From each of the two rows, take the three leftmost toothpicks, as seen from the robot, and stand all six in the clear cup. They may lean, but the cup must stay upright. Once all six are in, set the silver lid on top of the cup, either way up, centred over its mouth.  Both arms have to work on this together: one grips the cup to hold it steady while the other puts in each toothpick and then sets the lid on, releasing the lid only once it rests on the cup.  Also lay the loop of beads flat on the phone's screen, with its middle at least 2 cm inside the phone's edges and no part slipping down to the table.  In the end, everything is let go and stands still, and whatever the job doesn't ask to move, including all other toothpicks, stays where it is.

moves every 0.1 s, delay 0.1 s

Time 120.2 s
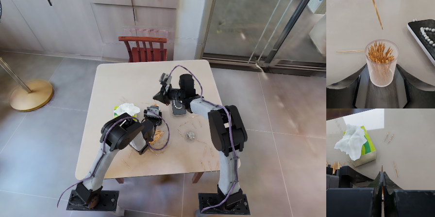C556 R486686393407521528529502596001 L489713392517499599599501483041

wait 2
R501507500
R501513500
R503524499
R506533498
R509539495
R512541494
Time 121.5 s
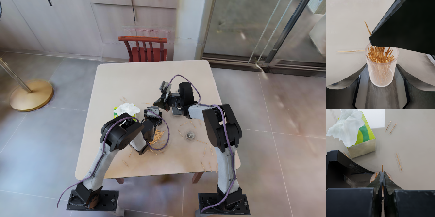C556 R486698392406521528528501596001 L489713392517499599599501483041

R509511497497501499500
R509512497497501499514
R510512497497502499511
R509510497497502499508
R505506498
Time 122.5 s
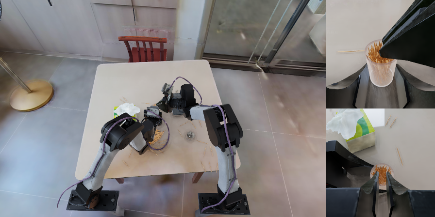C556 R489701391407522528530503595011 L489713392517499599599501483041

R547476483500500498500
R562475470498502493540
R565473459497501489540
R558477446497500485538
R555486437495499482516
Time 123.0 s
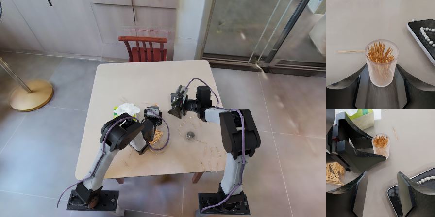C556 R512695382411530533535502594057 L489713392517499598598502483041

R555499431492499480509
R558509430489500478500
R556518434489501479500
R551524436489501480500
R534532450491499485500
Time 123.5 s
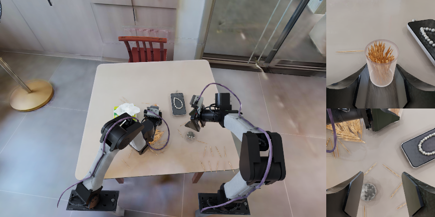C556 R530695362419549533537500593065 L489713392517499598598502483041

R519535465493498490500
R508528479496498494500
R504521487498499496500
R503512495
R502505498
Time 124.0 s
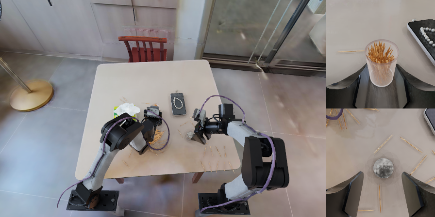C556 R536706352424558528536503593065 L489713392517499598598502483041

R501501499
R501501497
R501501496
R501501495
R501501495
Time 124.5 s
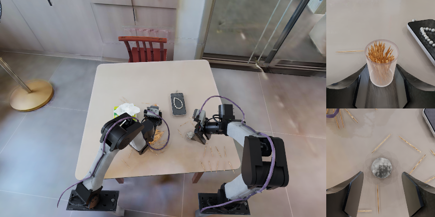C556 R537707352424558529537501593065 L489713392517499598598502483041

R500501495
R500501495
R500500495
R500500496
R500499497
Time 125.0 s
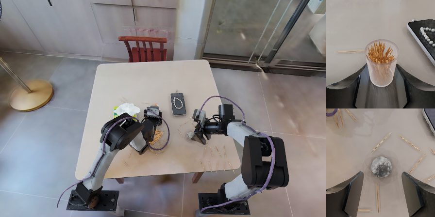C556 R537707352425559529537501593065 L489713392517499598598502483041

hold
hold
hold
R500498501
R499498501
R499498501
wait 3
R497503502
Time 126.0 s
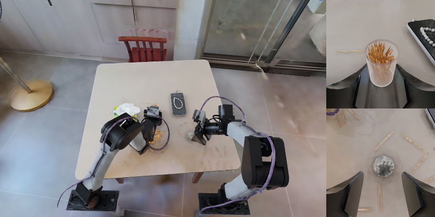C556 R537707351425559528537502593065 L489713392517499598598502483041

R494508504
R490517506
R486523510
R488525510
R492522510
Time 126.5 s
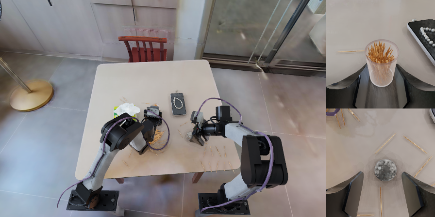C556 R534711351424559528536502593065 L489713392517499598599502483041

R495513510
R496508509
R497508506
R497508504
R497509503
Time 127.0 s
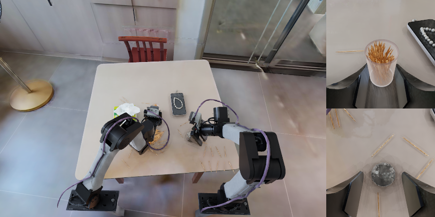C556 R534713353425559529536501593065 L489713392517499598599502483041

R497509503
R498508502498500500464
R499504502499500500464
R500500502500500500479
R500500501500500500491
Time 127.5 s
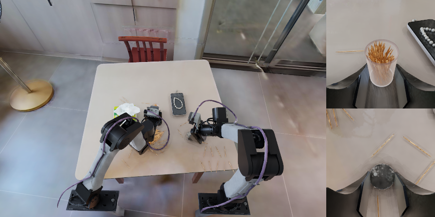C556 R533715353425559528537502593040 L489713392517499598599502483041

R500500501500500500491
R500500501500500500491
R500493501
R500486501
R498466503
R495446506500498500490
R483434521502493501490
R472433531502489501490
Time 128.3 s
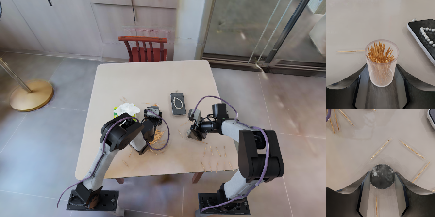C556 R532708356425560527536502593040 L489713392517499598599502483041

R461453538499484500490
R456479539494481500490
R454496538492479499490
R454496537493478500490
R449489532495479501490
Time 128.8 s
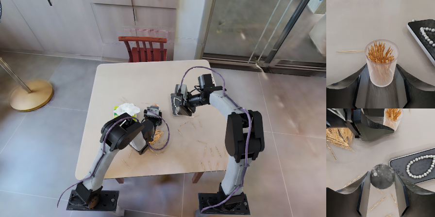C556 R516694381422560515517498598040 L489713392517499599599502483041

R444486527495480502490
R442491506494485502490
R443498489492489501490
R457508475489494500490
R467511481492497500490
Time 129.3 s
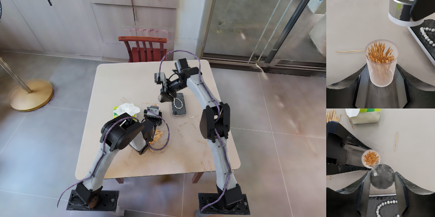C556 R492692395420560500497496600040 L489713392517499599599502483041

R486513488493500500490
R497515496495501500490
R503512500497502501490
R503507502
R503502502
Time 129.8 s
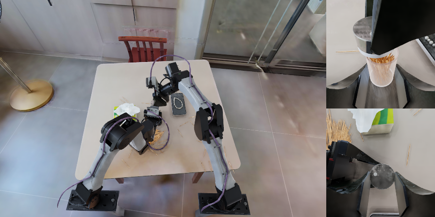C556 R485698391421560494495503600040 L489713392517499599599502483041

R502493504
R502492503
R503493502
R503493501
R503494501
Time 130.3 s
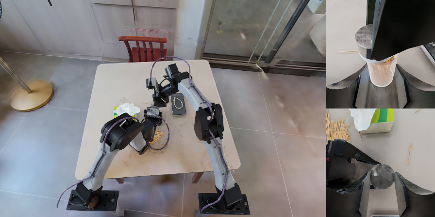C556 R485699391420560495495503600040 L489713392517499599599502483041

R502493500
R501493499
R499493499
R498492498
R498491499
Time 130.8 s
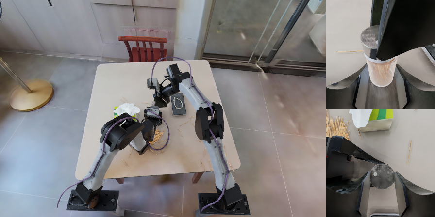C556 R486699391420560495496504600040 L489713392517499599599501483041

R499492500
R499492500
R499493500
R499495500
R500497500
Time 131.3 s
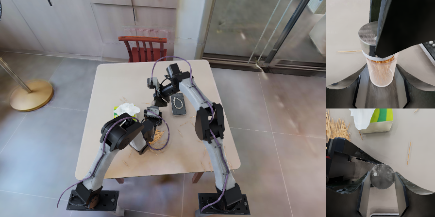C556 R486698391420559495496503600040 L489713392517499599599501483041

hold
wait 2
R502507500
R505512500
R505514500
R504512502
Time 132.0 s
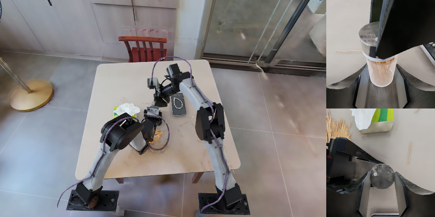C556 R486699391420559494496504600040 L489713392517499599599501483041

R502508504
R502507503
R502507502
R502508502
R502510502
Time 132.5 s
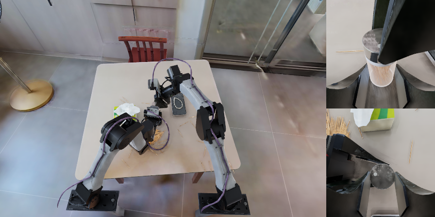C556 R487700391419559495496503600040 L489713392517499599599501483041

R503511502
R503513502
R503515502
R504515502
R504515502
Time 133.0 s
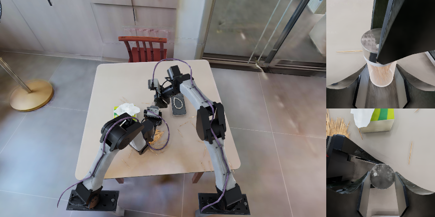C556 R486700391418558495495503600040 L489713392517499599599501483041

R504515502
R504515501
R505515501
R505515501499500497490
R505514501499500497490
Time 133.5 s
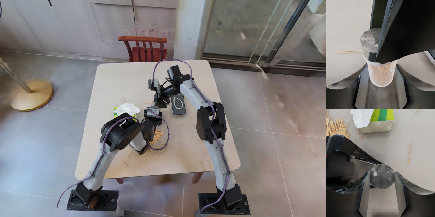C556 R486700391418557495495502600040 L489713392517499599599501483041

R504514501499500497490
R504514501498500497490
R504514500498501497490
R504513500498501497490
R504513501498501497490
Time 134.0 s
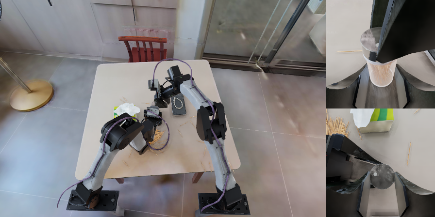C556 R486700391418557495494500600040 L489713392517499599599501483041

R504513500498501497490
R503512500498501497490
R503511501498501498490
R503511501498501498490
R502511500498501498490
R503511500498501498490
R503511500498501498490
R503511500498501498490
R502511500498501498490
R503511500498501498490
R502511500498501498490
R503511500498501498490
R503508500498501498490
R503504500498501498490
R502502500498501498490
R503500500498501498490
R503500499498501498519
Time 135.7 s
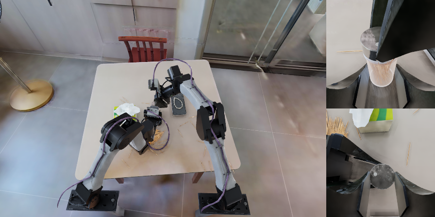C556 R486700392418557495494501600040 L489713392517499599599501483041

R503500499499501498519
R502499499499500498514
R496486497
R493480496501498503500
R493480496501498504500
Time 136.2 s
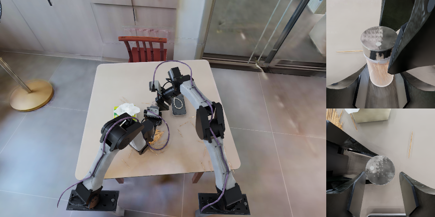C556 R489705393421562495497503600057 L489713392517499599599501483041

R493477496501498504500
R493474496501498504500
R493470497502499504500
R494469498502499504500
R505467499502499504500
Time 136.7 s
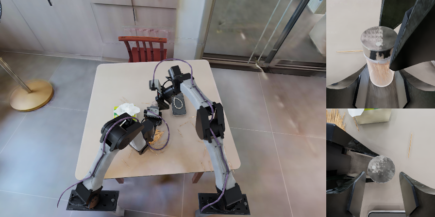C556 R489703392422562495497504600057 L489713392517499599599501483041

R516463502503499504500
R531466502502499504500 L500500500500500500524
R544466503502499505500 L500500500500500500524
R542467502502498505500 L500499495500500500516
R534467499502497506500 L499497491499500500500
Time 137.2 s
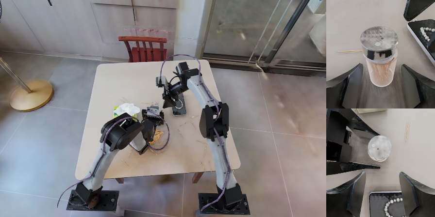C556 R503697394423563496499505600057 L489713392517499599599501483064

R517470495502496506500 L497491480497500500500
R506481491500496506500 L497482472496500500500
R497490490498496505500 L498471473497499499500
R495491493499497506500 L502468476497499498500
R492491495499497506500 L501479483496499498500
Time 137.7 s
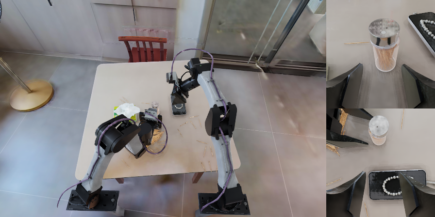C556 R510691394422563497497502600057 L487708384518503598598503482064

R492491496499498506500 L499490487495498500500
R492491497499498506500 L498498492496498500500
R492492497499499505500 L499500494497499500500
R493493498500499505500 L500499495
R495495498500499503500 L501496496
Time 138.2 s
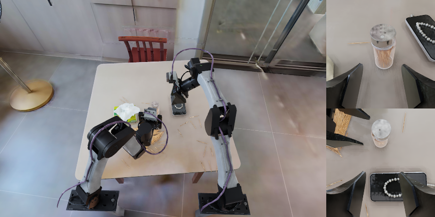C556 R509690393421561495496502600057 L486707382517507598599502483064

R498497499 L501495497
R499498500 L501495497
L501495497
L501495498
L501498499
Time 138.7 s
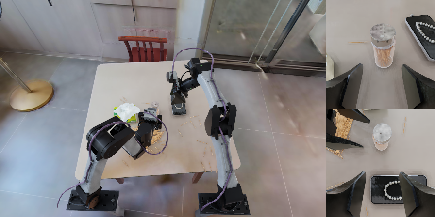C556 R508689393419559495495503600057 L486706381517507598599502483064

hold
hold
hold
hold
hold
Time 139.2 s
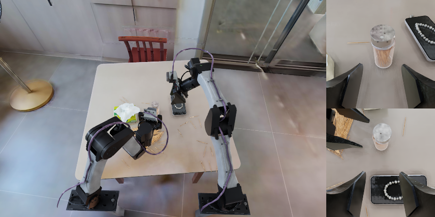C556 R508689393419559495495502600057 L486705381516507598599501484064

hold
hold
hold
hold
hold
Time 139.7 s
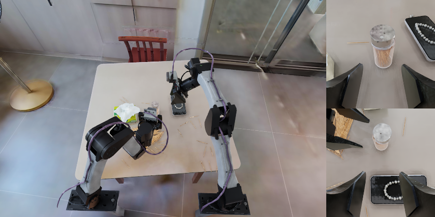C556 R508689393419559495495502600057 L486705381516507598599501484064

hold
hold
hold
hold
hold
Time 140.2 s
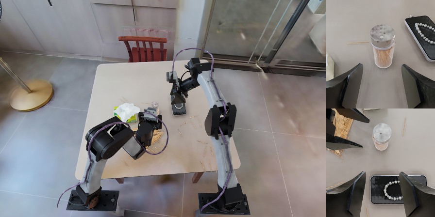C556 R508689393419559495495502600057 L486705381516507598599501484064

done
